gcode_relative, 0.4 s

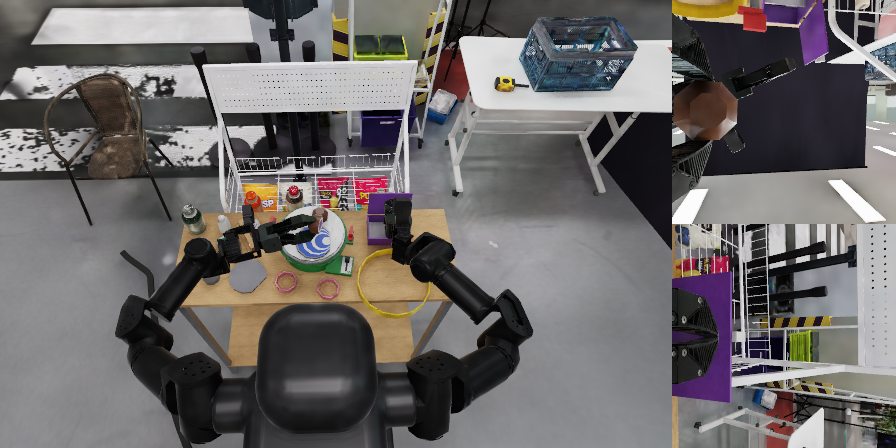R 657 -240 258, 93 -1 -38, -1 -100 1, 0. L 510 7 348, 27 -96 6, -2 6 100, 52. Camera -147 -31 1361, 54 -1 -84, -2 -100 1

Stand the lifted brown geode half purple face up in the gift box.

T1 G91 G1 X-21.2 Y24.2 Z8.7 A3.5 B-5.4 C9.0 S48.9
T2 G91 G1 X0.1 Y0.1 Z0.3 A0.0 B0.0 C0.0 S41.2
